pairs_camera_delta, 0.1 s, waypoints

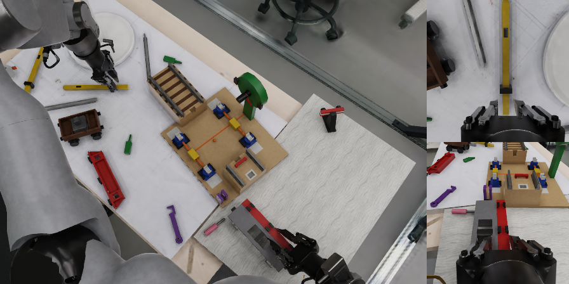R 147 228 946, -51 -29 81, 75 -62 25, 30. L -286 -170 1131, 18 37 91, 1 -93 37, 26. Camera 1016, 0 -37 -93

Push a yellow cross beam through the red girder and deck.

R: position x=+1 y=+1 z=+0 rotation rx=+0.1 ry=+0.0 rz=+0.2 grip=-30 | L: position x=+2 y=+4 z=+9 rotation rx=-0.3 ry=-0.4 rz=-0.8 grip=-1
